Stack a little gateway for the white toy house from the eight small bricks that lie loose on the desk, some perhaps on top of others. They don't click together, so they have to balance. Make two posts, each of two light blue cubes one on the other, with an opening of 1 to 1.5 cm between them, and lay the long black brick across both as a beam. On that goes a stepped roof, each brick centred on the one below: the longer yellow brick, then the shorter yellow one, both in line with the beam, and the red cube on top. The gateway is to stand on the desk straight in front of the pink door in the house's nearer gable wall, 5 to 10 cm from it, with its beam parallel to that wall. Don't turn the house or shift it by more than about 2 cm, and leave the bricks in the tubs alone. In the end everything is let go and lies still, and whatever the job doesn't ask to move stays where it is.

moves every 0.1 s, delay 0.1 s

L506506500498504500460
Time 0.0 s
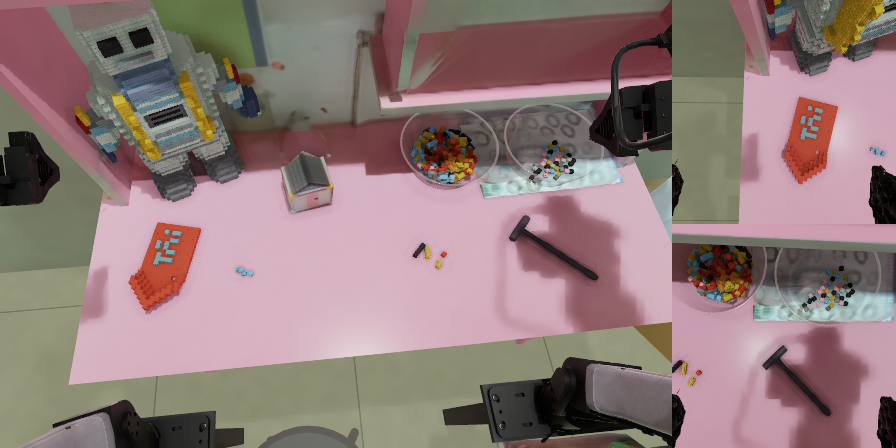C565 R584602335494588547599501512094 L409600317496587550600500507094

L512511500496509500460
L522521499494515500460
L530527499493521501467
L536531499493522501477
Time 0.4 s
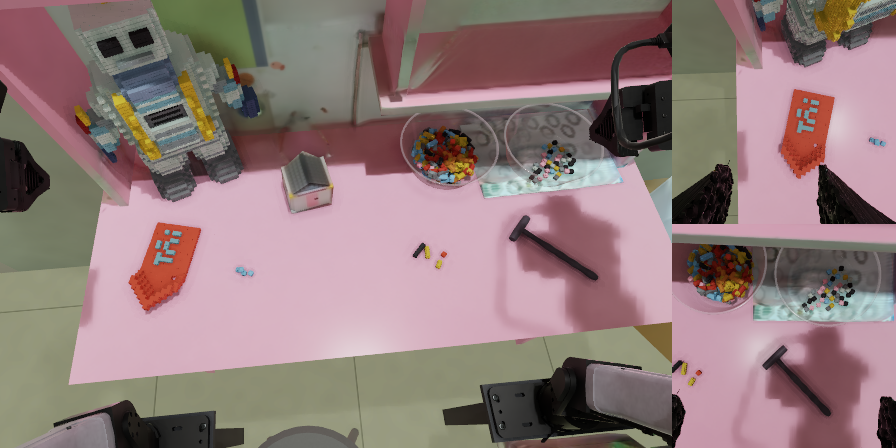C565 R584602335494588547599501512094 L412604317500589545600500500037

L537528500495521501493
L536525500497519500500
L534524500498517501500
L533524500499516501500
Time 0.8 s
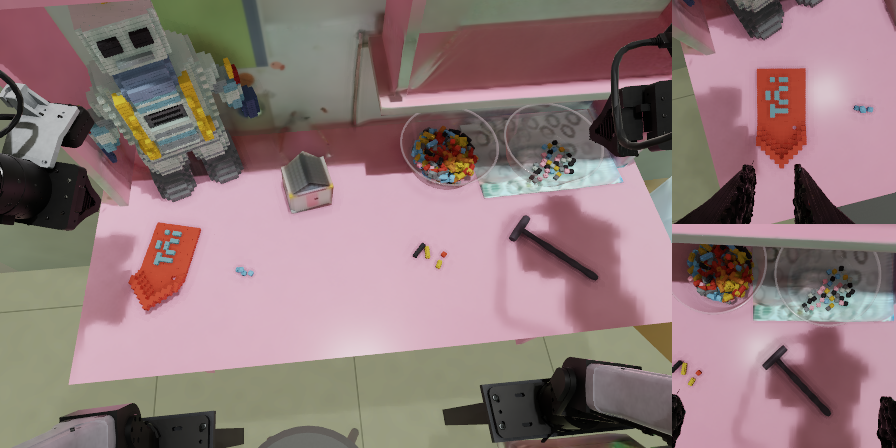C565 R584602335494588547599501512094 L424616316508593535598499479022

L534524500499515501500
L524515500501511501500
L522516501501511502500
L523521501500511502500
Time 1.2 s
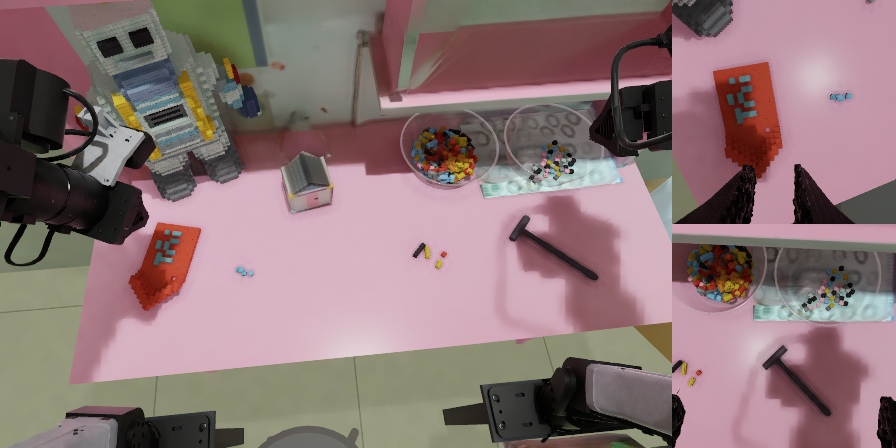C565 R584602335494588547599501512094 L434625316513595529594498465022

L529528499499514502500
L522521500499511502500
L520523502499511503500
L521527504498512504500
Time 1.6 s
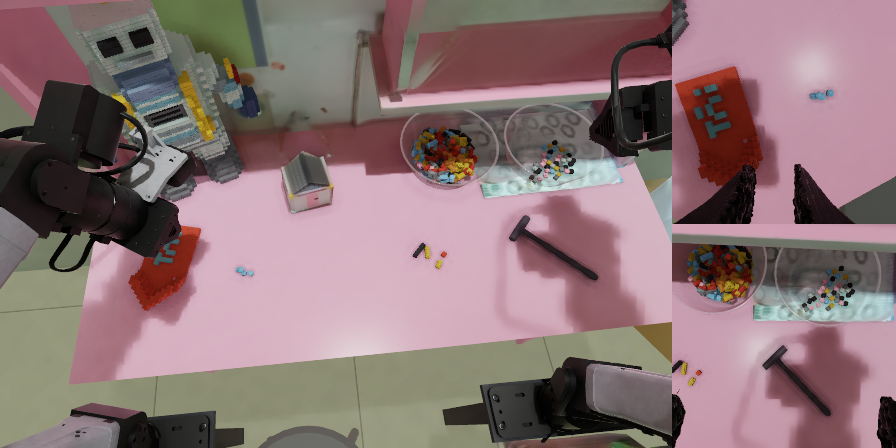C565 R584602335494588547599501512094 L442632316515596525589498454022

L525536501496514504500
L519529501497511503500
L517528502498511503500
L518530503499513504500
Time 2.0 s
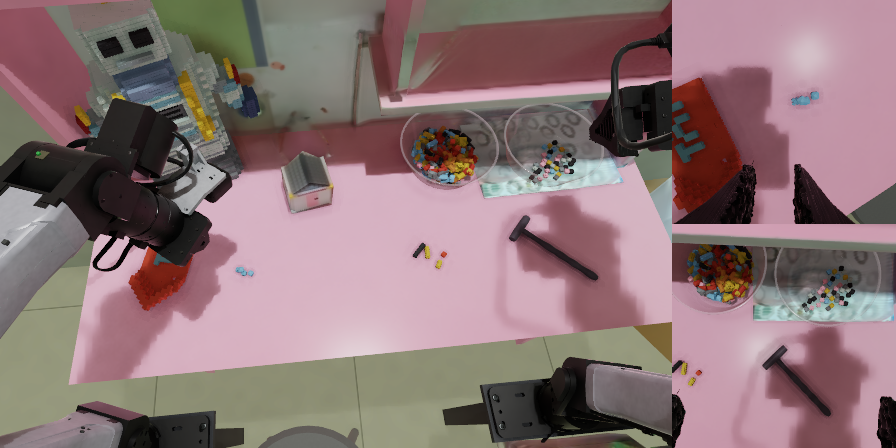C565 R584602335494588547599501512094 L448642316515597519583498444022

L520537501498515504500
L516532500498512504500
L511527502499512504500
L509522503499512504500
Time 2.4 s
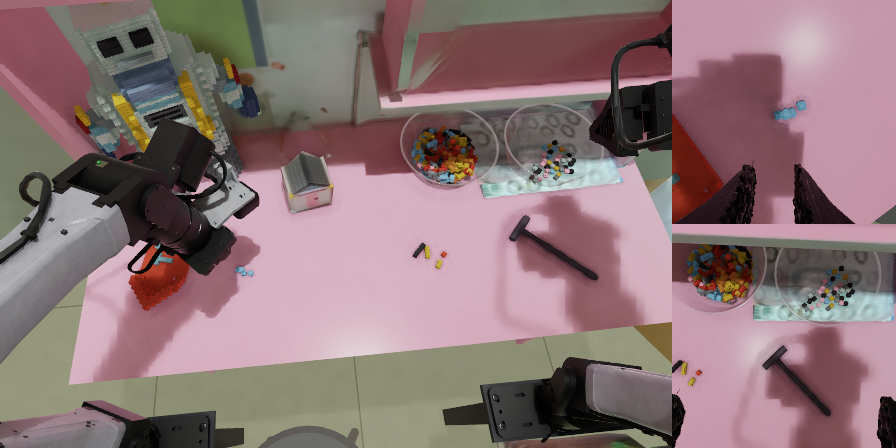C565 R584602335494588547599501512094 L454652316515598514576498435022

L507523501498513504500
L505522499497512504500
L504519498498510504500
L503513498499508503500
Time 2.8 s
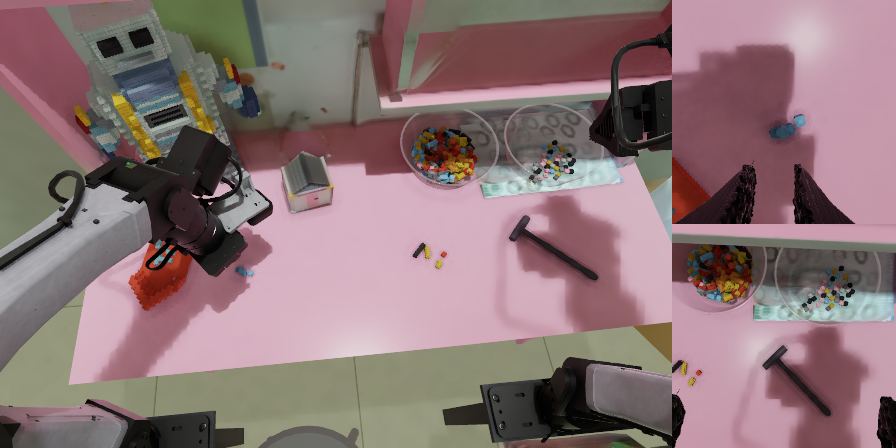C565 R584602335494588547599501512094 L456658317514598511570499428022

L502511497498507503500
L500511496498507503500
L500513496497507503500
L500514495497508504500
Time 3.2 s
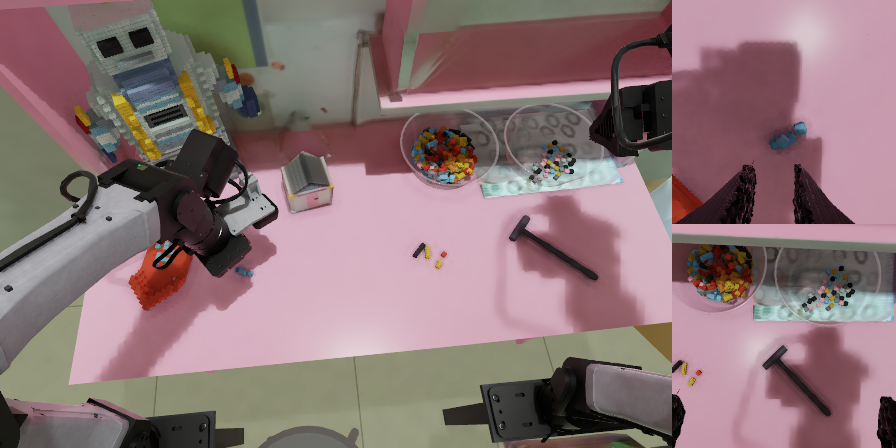C565 R584602335494588547599501512094 L457661317513599511566500425022

L500514495497508504500
L500512494497507503500
L499508494497505503500
L499506495498504502500
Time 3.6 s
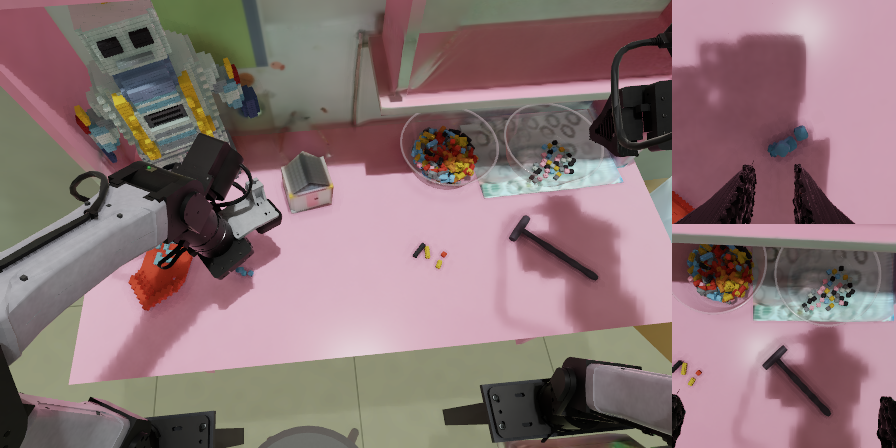C565 R584602335494588547599501512094 L457663317512599510562500422022

L499505495498503502500
L499505494497503502500
L499505494497503502500
L499504494497502502500
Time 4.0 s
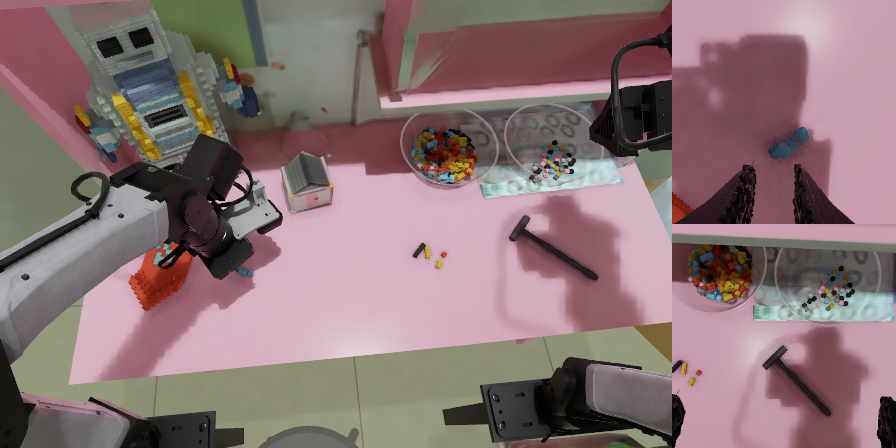C565 R584602335494588547599501512094 L457664318512599509561500421022

L499502496
L498501496
L498501497
L498501497
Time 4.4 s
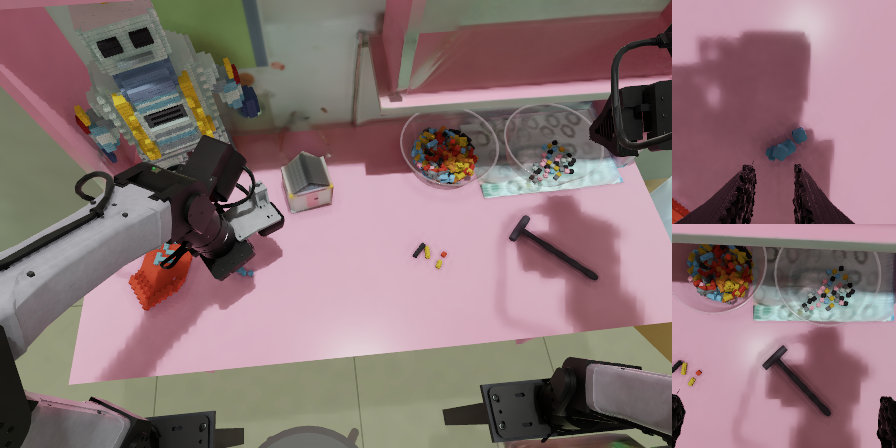C565 R584602335494588547599501512094 L457664317512599509560500420022

L498501497
L498500497
L499500497
hold
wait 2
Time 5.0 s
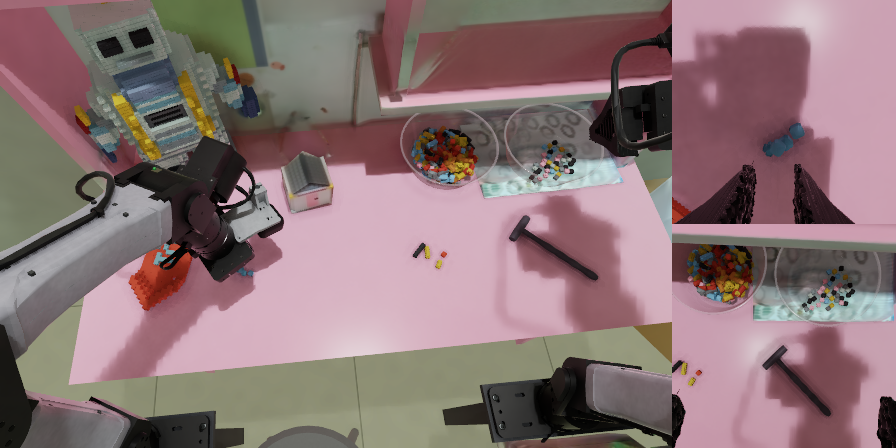C565 R584602335494588547599501512094 L457665316511599507560499420022

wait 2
L499500500500506500506
L498501500500511500506
L498502499500516500500
L497503500500518500500
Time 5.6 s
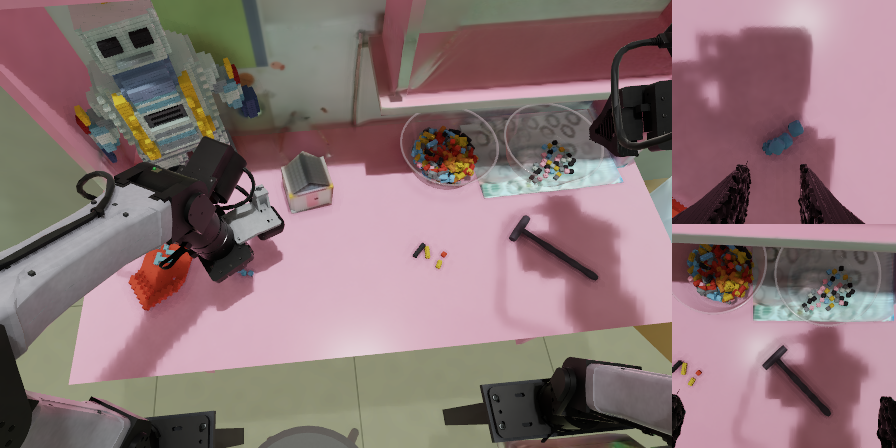C565 R584602335494588547599501512094 L457665316511599507555500416027

L498503499500520500500
L498504499500520499500
L497503500500520499500
L497503500499520498500
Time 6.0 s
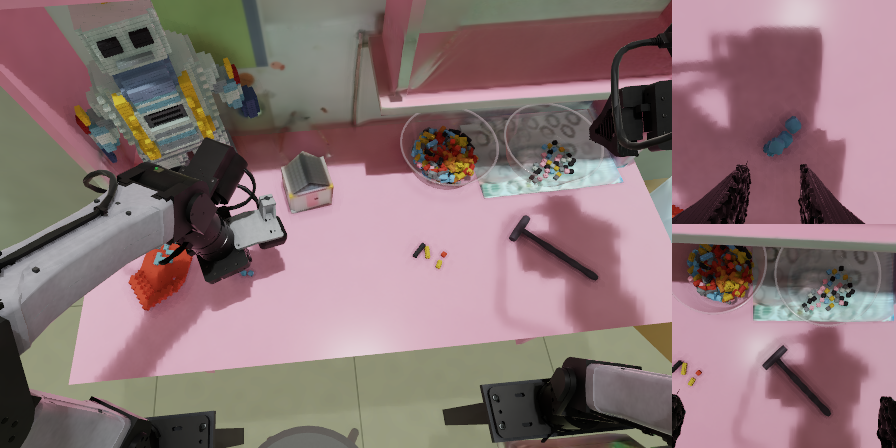C565 R584602335494588547599501512094 L456666316510599505538501408027

L498504499499520498500
L500503499498520497500
L501502499498520497500
L502502499498520497500
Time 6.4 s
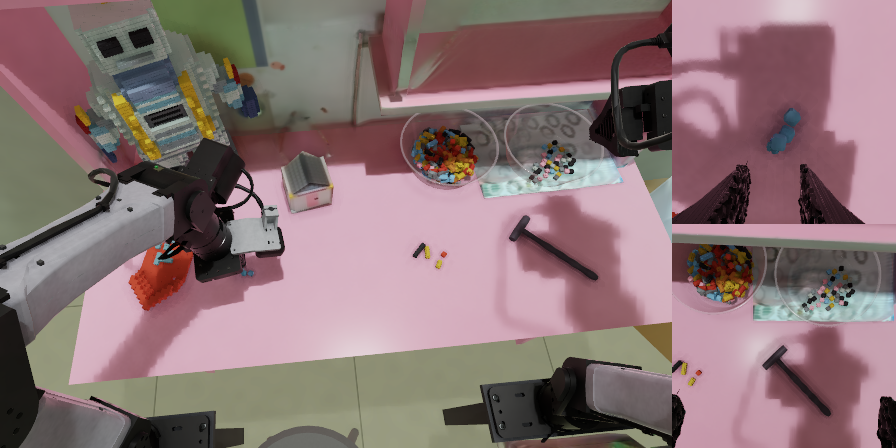C565 R584602335494588547599501512094 L455667316509600503519501402027

L503502500499514496500
L504503502499509495500
L504503502499504495500
L504505502499502495500
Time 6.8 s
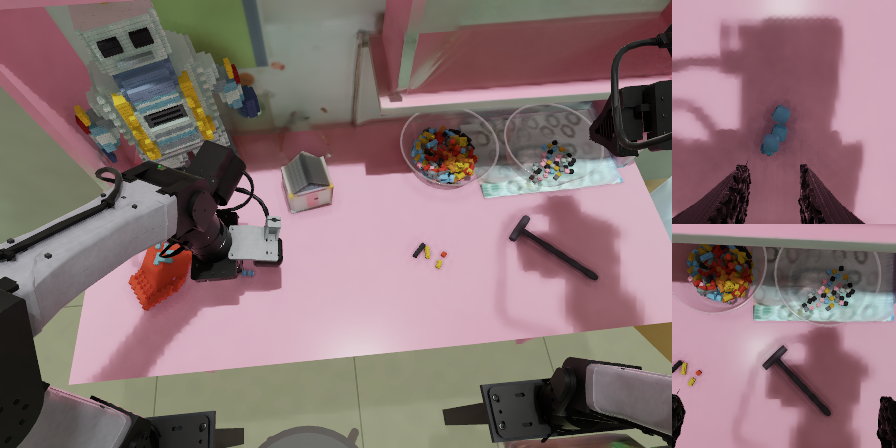C565 R584602335494588547599501512094 L454669315509600500505500400027

L505505503500500495500
L505505503500500495500
L505505504500500495500
L505504505500499494500
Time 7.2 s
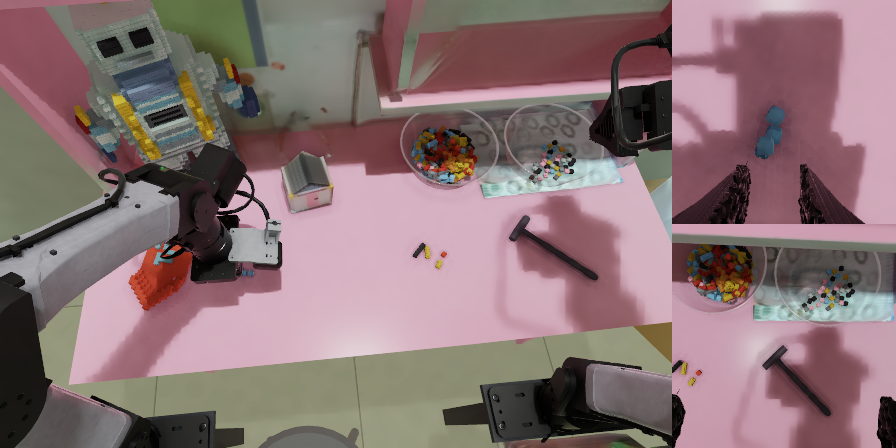C565 R584602335494588547599501512094 L454670315508600499504499400027

L505503505501499494500
L505503504501499494500
L506502504501499495500
L506501505501499495500
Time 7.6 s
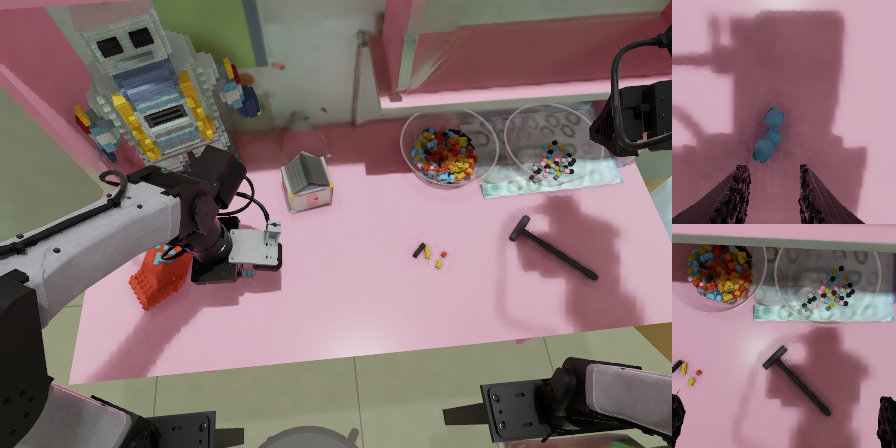C565 R584602335494588547599501512094 L454671314508600499504499400027

L506501505501499494500
L506501505501499494500
L506501505501499495500
L505500504501500496500
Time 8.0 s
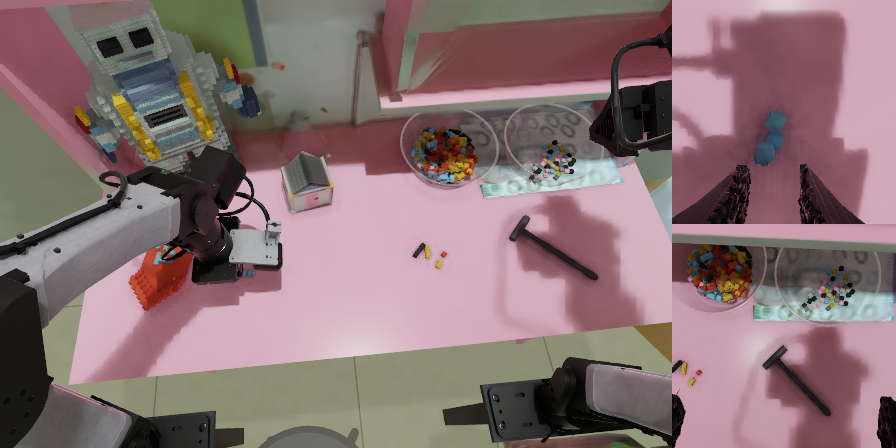C565 R584602335494588547599501512094 L454671315510600500504499400027

L504500503500500497500
L502500502
hold
hold
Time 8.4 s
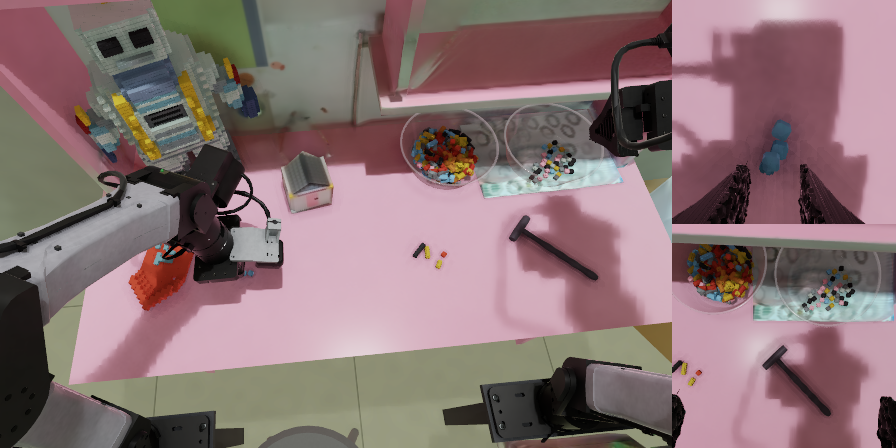C565 R584602335494588547599501512094 L455672315513599500505499400027

hold
hold
L501499501501500500495
L502499501501499500495
L503499502
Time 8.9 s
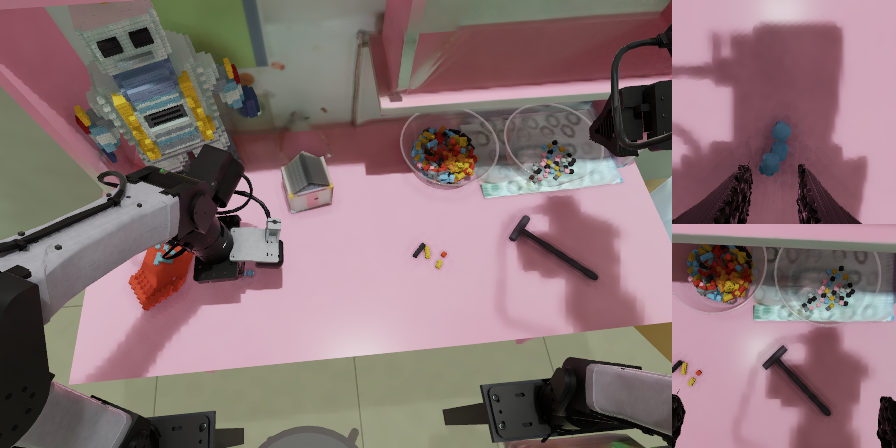C565 R584602335494588547599501512094 L456672315513599500504499400024

L503499501500498500500
L503500501
L502502501
L502503501
L502503501
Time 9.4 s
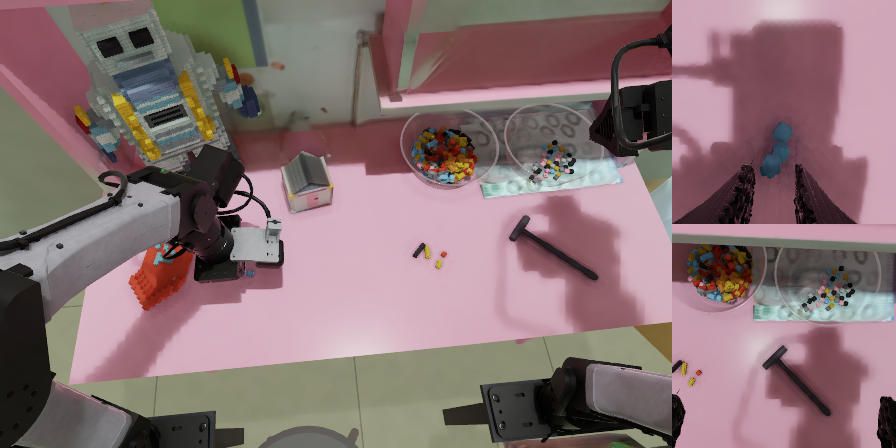C565 R584602335494588547599501512094 L456672316513599499504499400023

L502502500
L502503499
L502503499
L501503498
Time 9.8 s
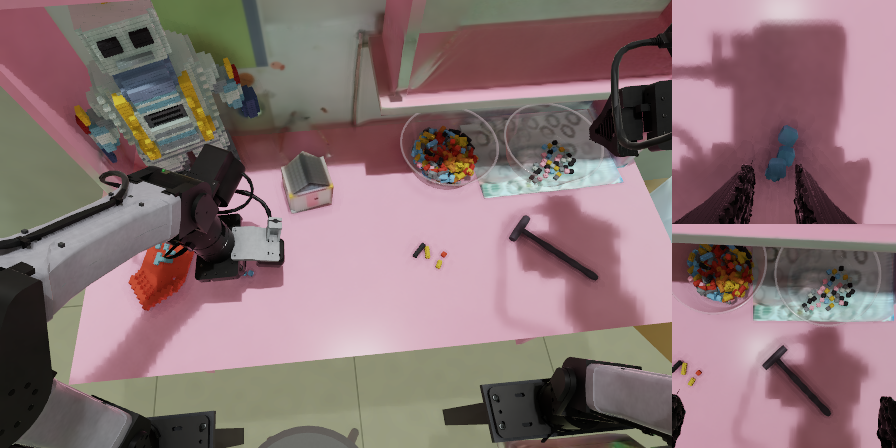C565 R584602335494588547599501512094 L456672316513599500504500400023

L501503498
L501503498
L501503497
L500502497
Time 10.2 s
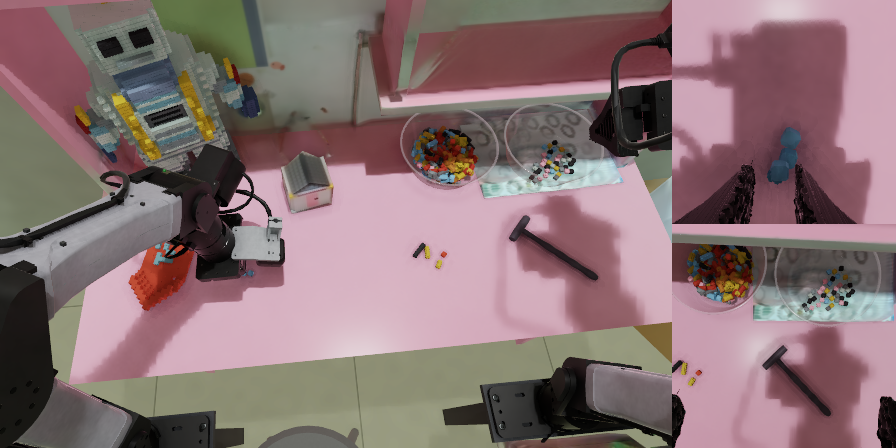C565 R584602335494588547599501512094 L456673317513599501505500400023

L500502497
L499501498
hold
hold
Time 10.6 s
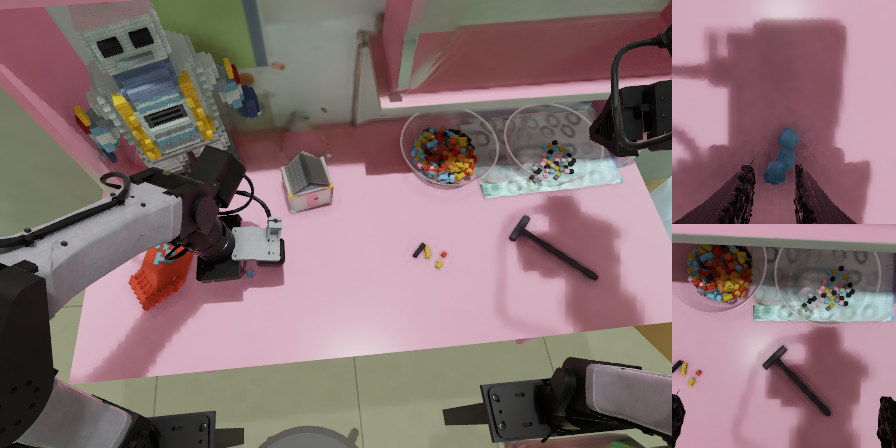C565 R584602335494588547599501512094 L456673316513599500507499400023

hold
L500501499
L500501500
L500501500
L500501501
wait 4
L500500500500500500495
L500500500500500500495
L500500500500500500494
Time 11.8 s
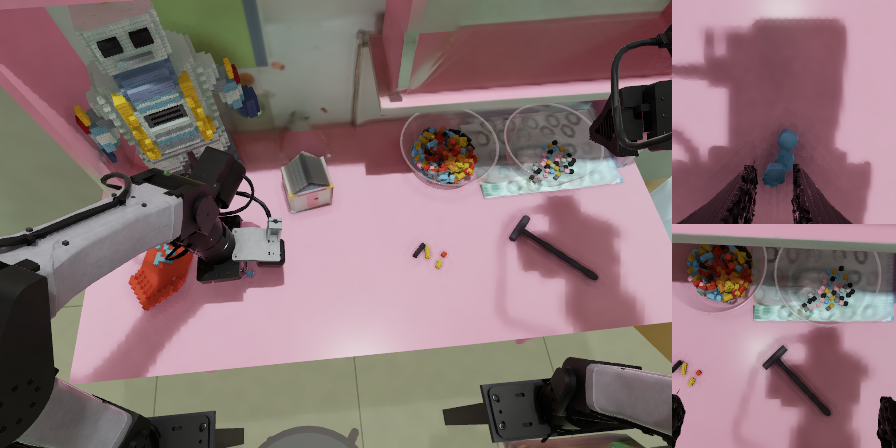C565 R584602335494588547599501512094 L456673316513599500507499400020

L500500500500500500494
L500500500500500500494
L500500500500500500495
L500500500500500500495
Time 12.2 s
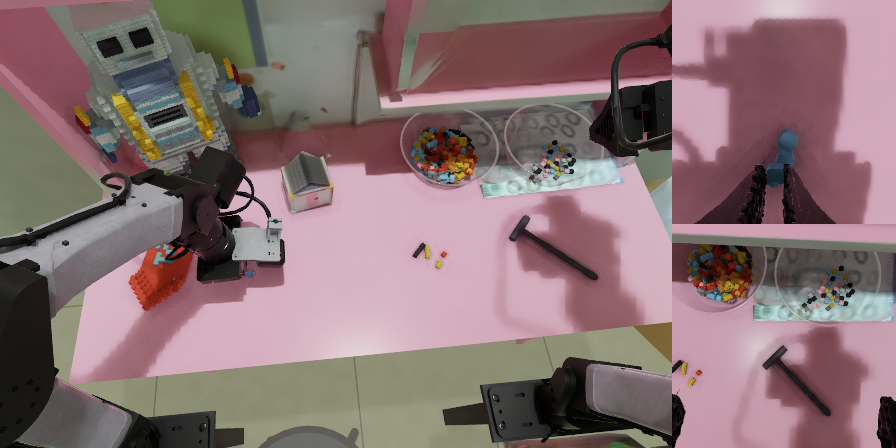C565 R584602335494588547599501512094 L456673316513599500507499400011

L500500500500500500495
L500500500500500500495
L500500500500500500495
L500500500500500500495
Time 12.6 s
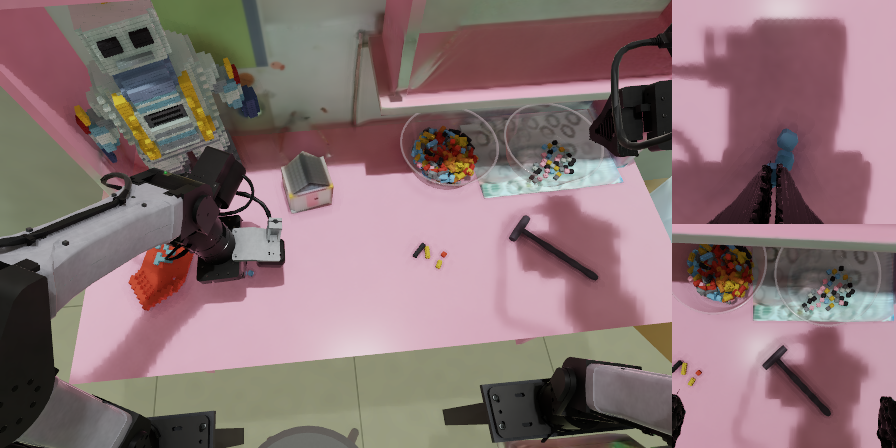C565 R584602335494588547599501512094 L456673316513599500507499400006

L500500500500500500495
L500500500500500500507
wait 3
L500492500
L500484500
L506477501500499500500
L512470503500497500500
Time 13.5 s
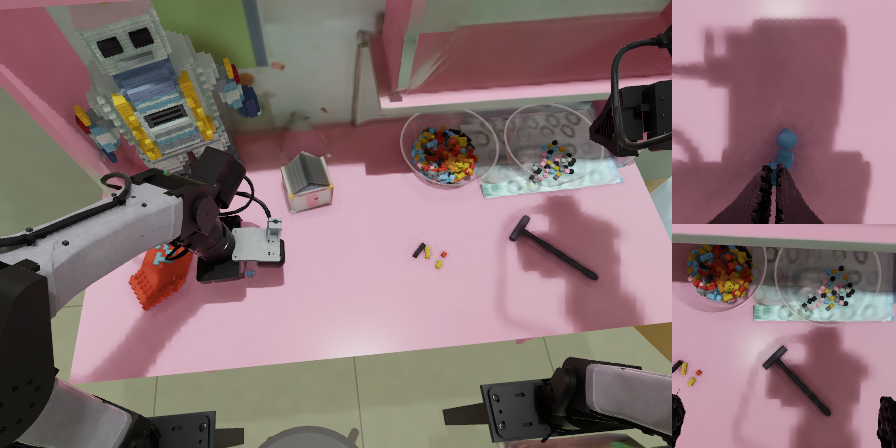C565 R584602335494588547599501512094 L456673316513599499507499400006

L526468508501495500500
L535471508501493500500
L527480504499493501500
L527490504498492502500
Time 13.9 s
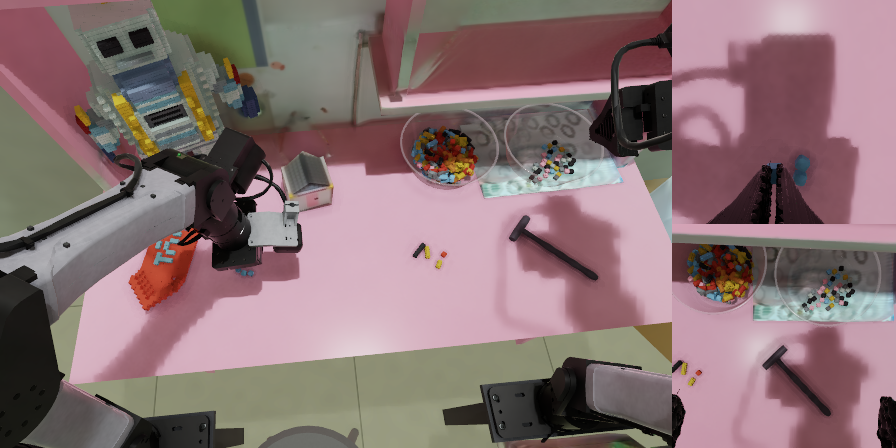C565 R584602335494588547599501512094 L465665320515599503509502400006

L528494505497491503500
L533493509498491502500
L536494511500491502500
L534497511500491503500
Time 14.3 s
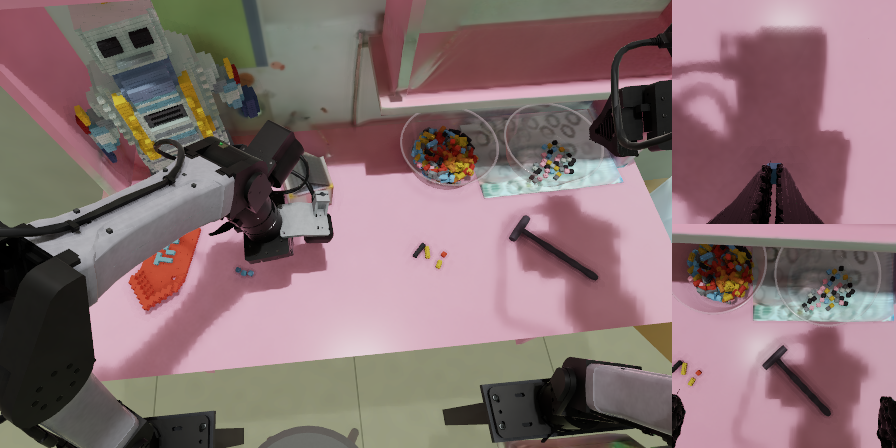C565 R584602335494588547599501512094 L476665322515599502514499401006

L532499511500491503500
L520498508500493503500
L514499507500493503500
L511500507501493503500
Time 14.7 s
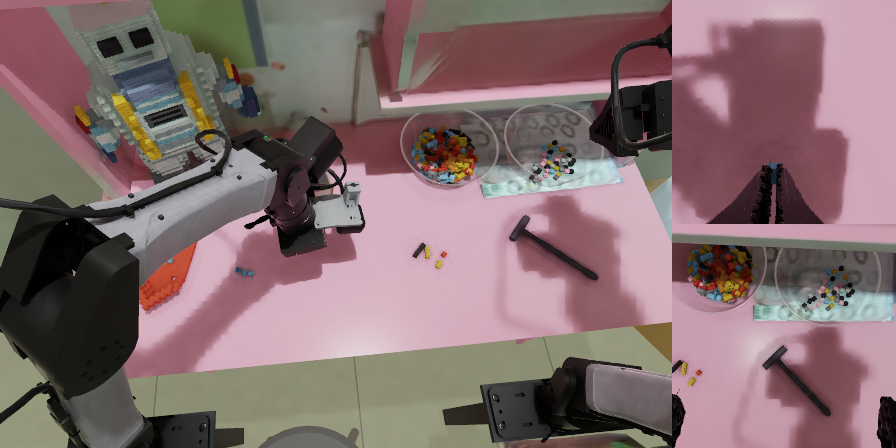C565 R584602335494588547599501512094 L486667325516599501520498402006

L513502508501494503500
L512502507502495503500
L511500508502495503500
L507497508503496502500
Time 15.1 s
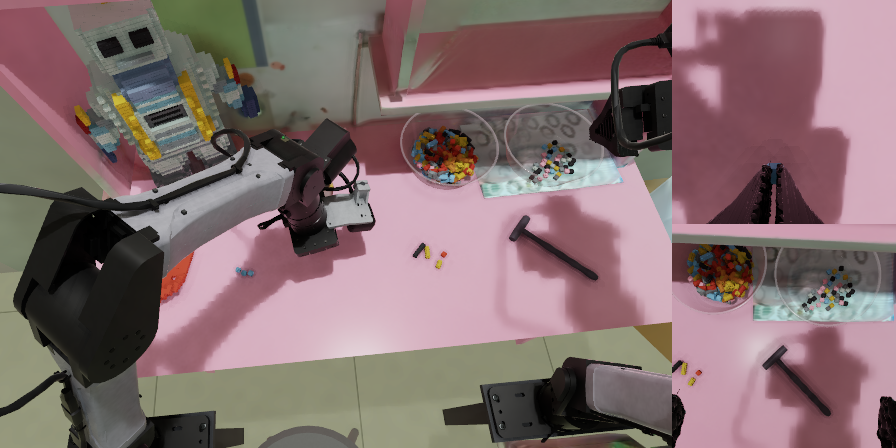C565 R584602335494588547599501512094 L490669326515599500524496403006

L505498508503496502500
L503500507503497502500
L504502508503497502500
L506504508504497502500
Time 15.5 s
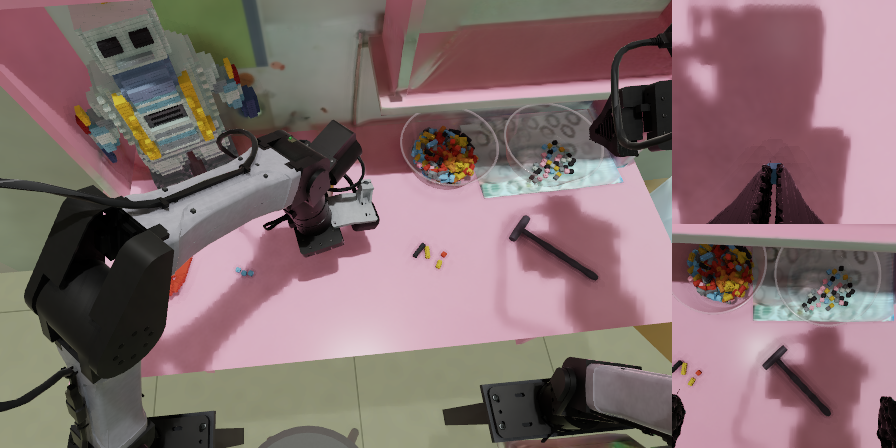C565 R584602335494588547599501512094 L492670326514599499527496404006

L506502509504497501500
L506499510505498501500
L504497510505499501500
L504496510505499501500
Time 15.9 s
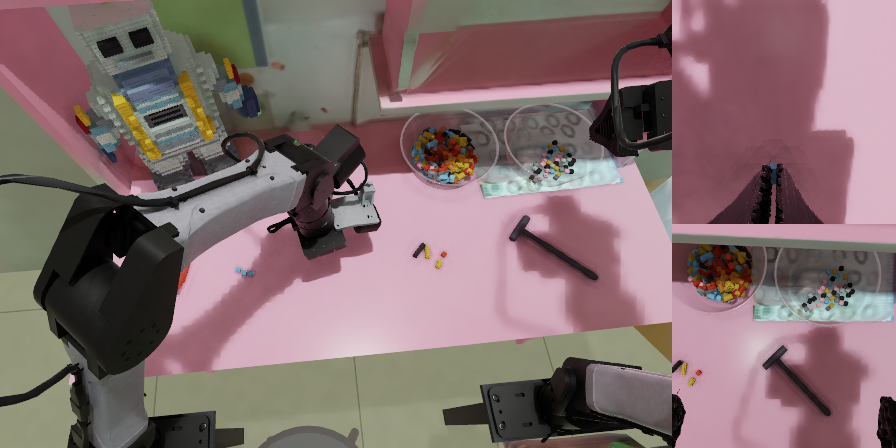C565 R584602335494588547599501512094 L492672325513599499528495404006

L504496509504499501500
L504496509504499501500
L503496508504499500500
L501497506
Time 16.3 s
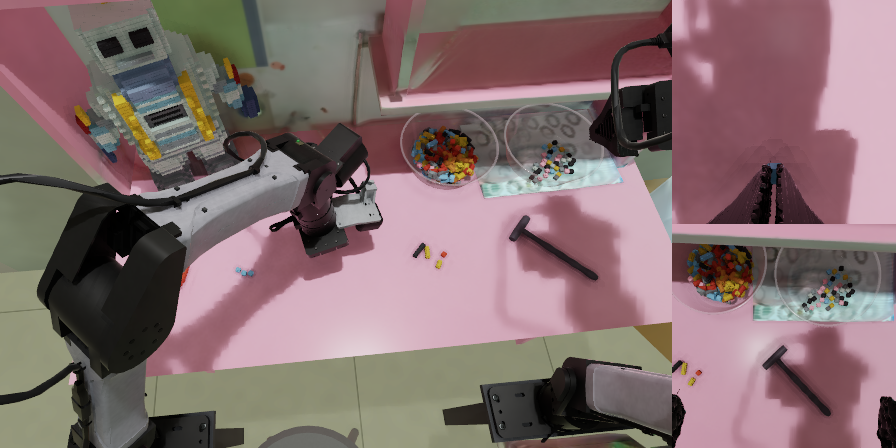C565 R584602335494588547599501512094 L493672327513599501529497404006

L500498504
L500498502
L501498501
L501498501
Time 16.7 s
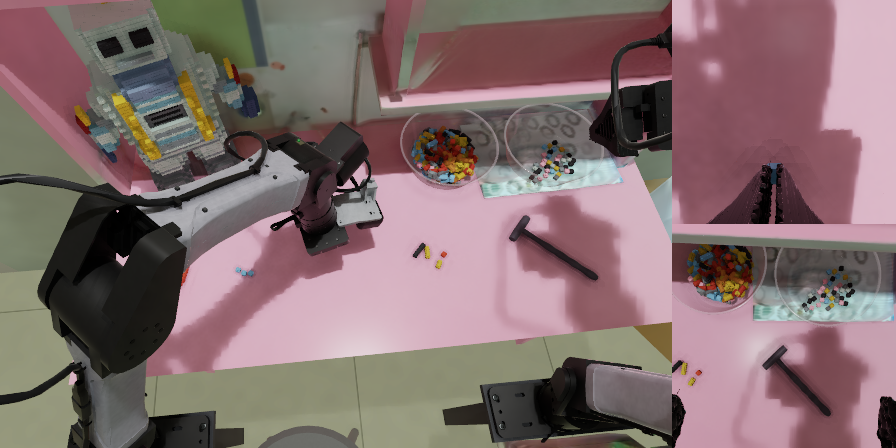C565 R584602335494588547599501512094 L493672328512599503530499404006

L501498500
L501498500
L500498500
L500498500
hold
L500498500
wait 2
L501502500
L501505500
L501506500
L500508498
L499511497
L497512496
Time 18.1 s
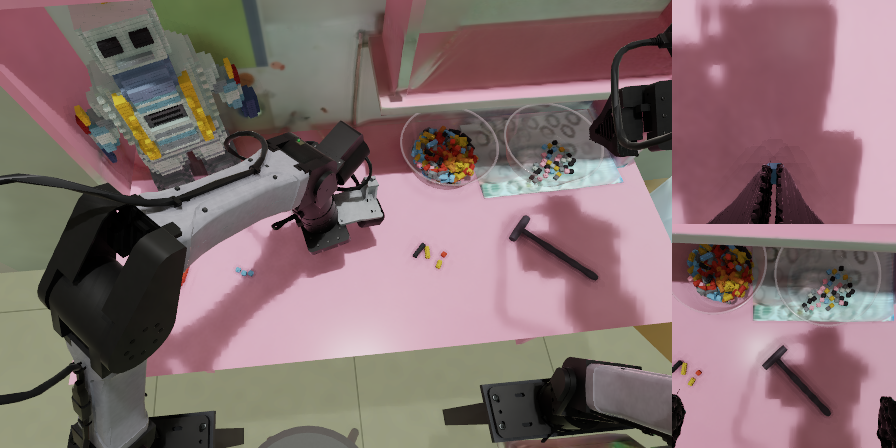C565 R584602335494588547599501512094 L494671329514599505530500405006

L497513495498501502500
L495514493497501503500
L495515493497500503500
L495516492497500503500
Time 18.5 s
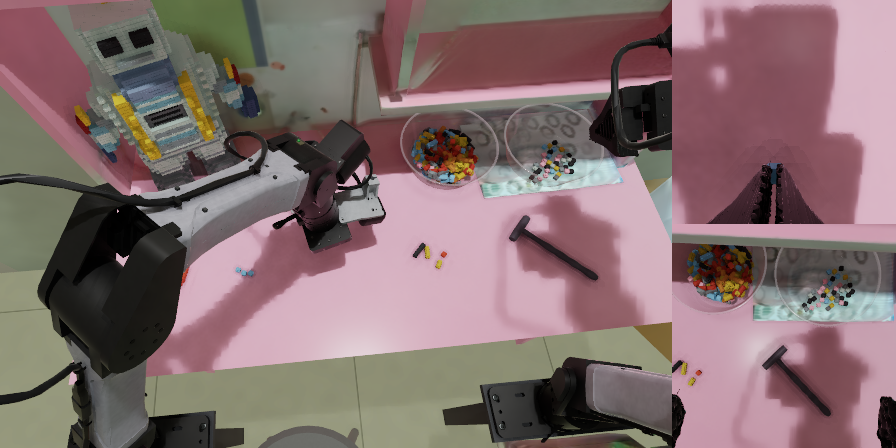C565 R584602335494588547599501512094 L494671330515599506530501405006

L495516492497500503500
L494516492496501503500
L494516492496501503500
L494516492496501503500
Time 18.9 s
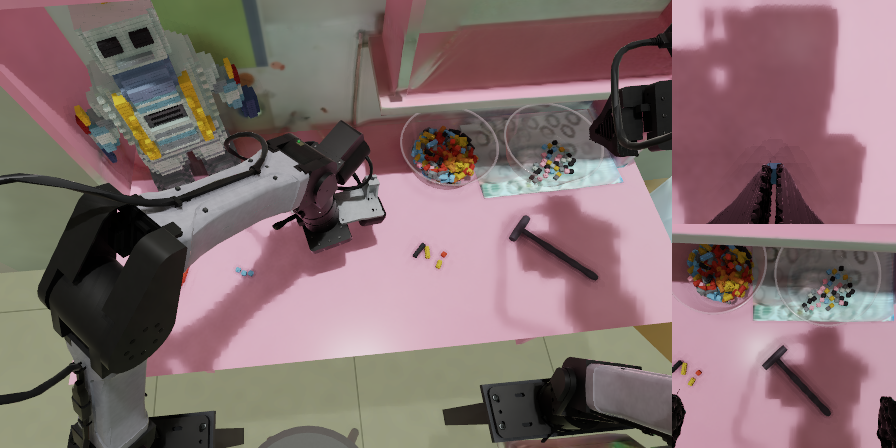C565 R584602335494588547599501512094 L494672330515599506530501405006

L495514493497501503500
L496510495498501502500
L499504498
hold
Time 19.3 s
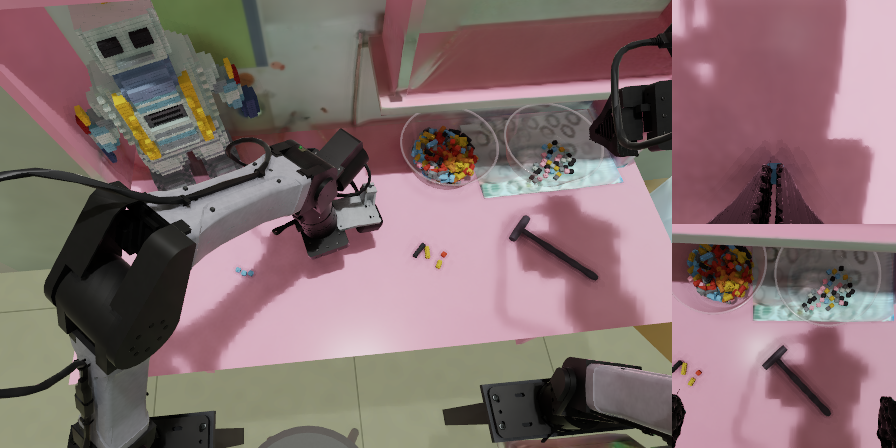C565 R584602335494588547599501512094 L493675328512599503530499405006

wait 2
L500500499
L500500499500500500519
L500500499500500500519
L500499500500500500511
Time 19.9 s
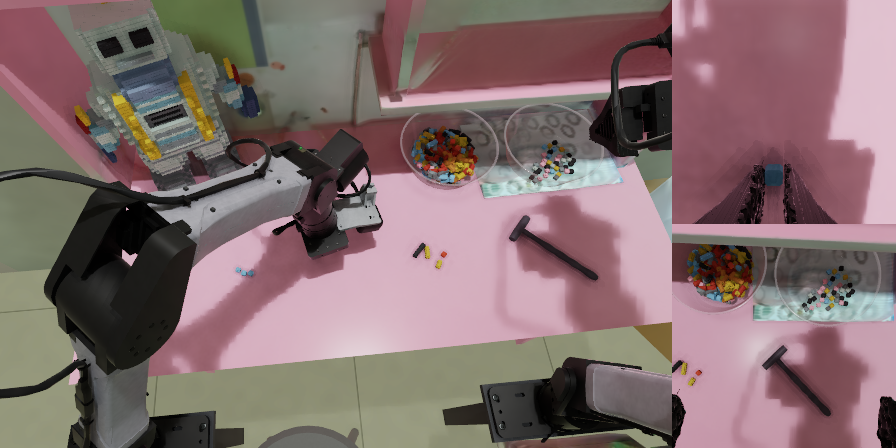C565 R584602335494588547599501512094 L493675328512599503530499404018

L500497501
L500497502
L500497502
L500497502
L500497502
L500497501
L500497502
L500498501
L500498501
L500498501
L500498501
L500498501
L500498501
L501498501
L501498501
L501498501
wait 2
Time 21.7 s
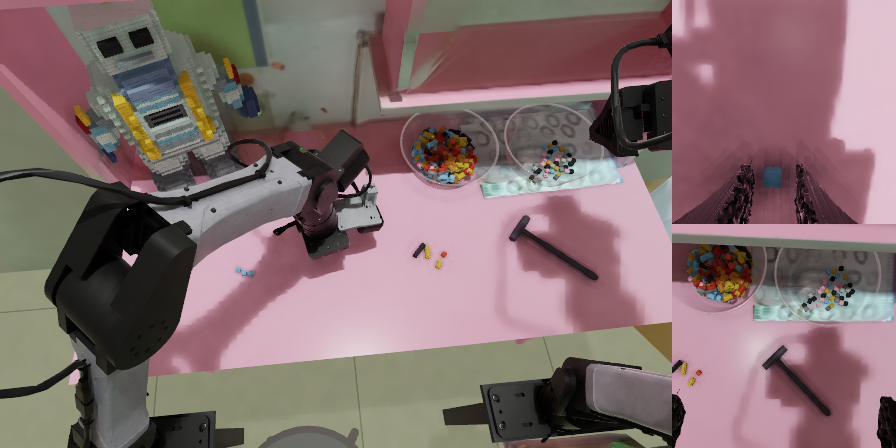C565 R584602335494588547599501512094 L494675328513599504529500404024

hold
L499492499
L499485499
L499476499
L499469499
L491466496500505500500
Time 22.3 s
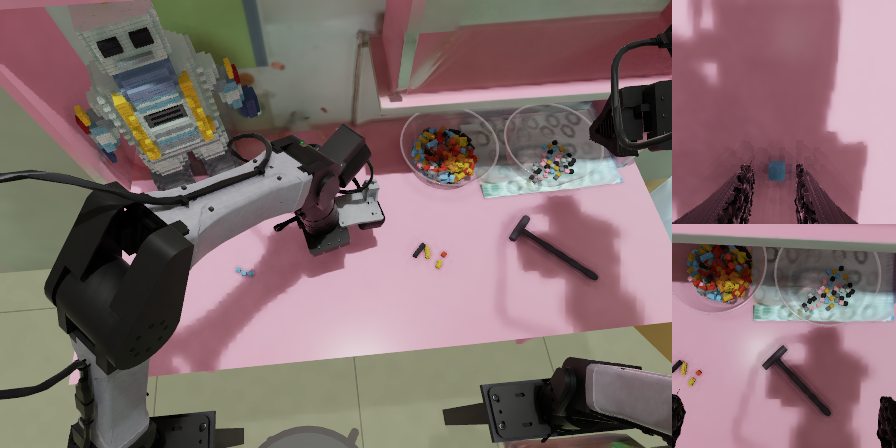C565 R584602335494588547599501512094 L494672329513599503529500404024

L483465493500509500500
L469469488500515500500
L459473488500518500500
L461483487499516500500
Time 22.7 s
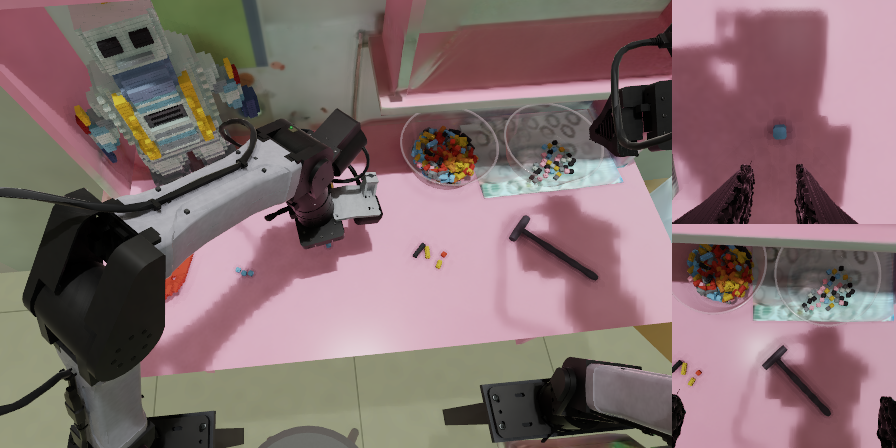C565 R584602335494588547599501512094 L490664328513599504521501402024

L460493483497517501500
L460499480497518500500
L456500478496518499500
L455499480497519498500
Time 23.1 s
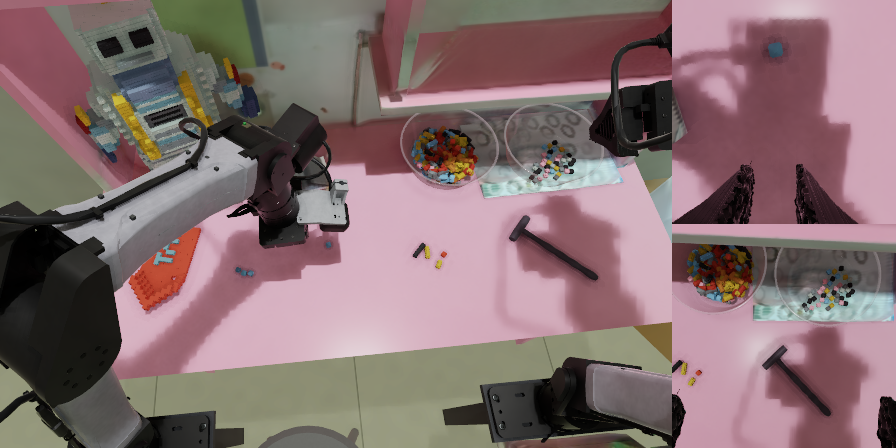C565 R584602335494588547599501512094 L477662325510599502507501400024

L458500481498520497500
L462504480498519497500
L475504483497515496500
L482506486498515496500
